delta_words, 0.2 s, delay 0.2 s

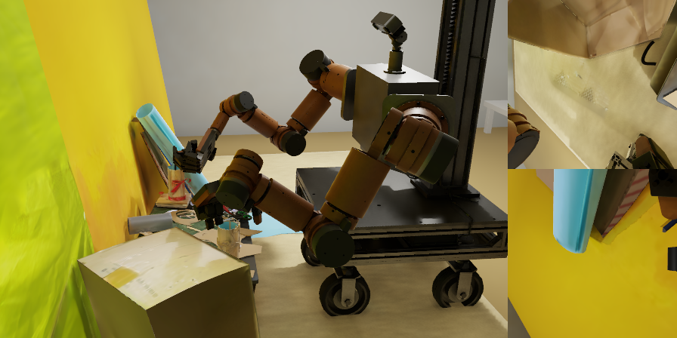R -323 701 2071, -96 -5 28, 28 0 96, 12, tips -94 -82 141, -83 -95 138, -54 -105 136, -38 -90 42, -19 -109 35. L -40 727 1492, 54 80 -26, -79 59 19, 151, tips -95 46 167, -181 205 114, -158 229 110, -37 91 42, -19 109 34. Camera 911, 0 34 94, 100 0 0

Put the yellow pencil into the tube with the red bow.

R open 25t500505505i488481512m483474512r500500500l500500500 L right 0 close 1t501500500i500500500m500500499r500500500l500500500
